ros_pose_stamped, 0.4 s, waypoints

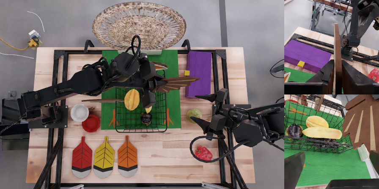R 29 -204 324, 36 77 -53, 89 -10 45, 79. L 117 -82 367, 2 -90 -43, -96 -14 24, 6. Camera -2 -3 920, 13 -1 -99, 0 -100 1
right_pose: {position: {x: 0.0290, y: -0.2042, z: 0.3238}, orientation: {x: -0.577, y: -0.656, z: -0.466, w: 0.138}}
right_gripper: {position: 0.0787}
left_pose: {position: {x: 0.1174, y: -0.0815, z: 0.3674}, orientation: {x: 0.679, y: -0.505, z: 0.328, w: 0.419}}
left_gripper: {position: 0.0059}

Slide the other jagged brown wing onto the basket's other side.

right_pose: {position: {x: 0.0072, y: -0.2155, z: 0.3123}, orientation: {x: -0.567, y: -0.658, z: -0.415, w: 0.270}}
right_gripper: {position: 0.0796}
left_pose: {position: {x: 0.0855, y: -0.1176, z: 0.3338}, orientation: {x: 0.631, y: -0.551, z: 0.378, w: 0.393}}
left_gripper: {position: 0.0000}
